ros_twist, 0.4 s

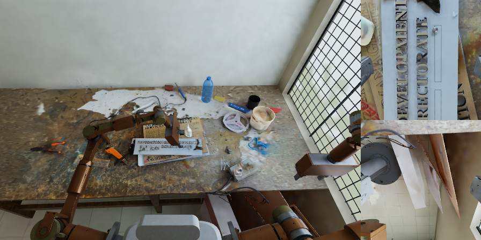R 196 -532 333, -1 2 -100, -1 -100 -2, 84. L 524 -22 101, -5 -38 -92, -100 3 4, 84. Camera -85 -40 1053, 63 1 -78, 0 -100 -2

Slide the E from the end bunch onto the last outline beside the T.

right_twist: {linear: {x: 0.000, y: 0.000, z: 0.000}, angular: {x: 0.00, y: 0.00, z: 0.00}}
right_gripper: {position: 0.084}
left_twist: {linear: {x: 0.000, y: 0.010, z: 0.007}, angular: {x: 0.02, y: 0.01, z: 0.01}}
left_gripper: {position: 0.084}
